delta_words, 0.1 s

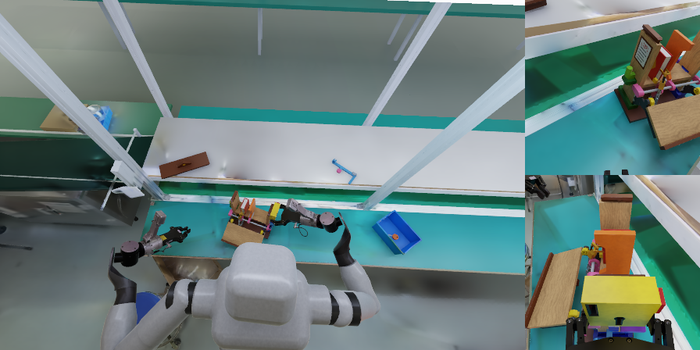R 81 1000 347, -82 49 31, 35 0 94, 66. L -341 1033 277, 58 62 53, 76 -18 -63, 14. Camera 1196, 1 87 49, 100 -2 0

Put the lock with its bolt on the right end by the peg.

R down 4 tipaway 0 close 41 L right 0 close 1
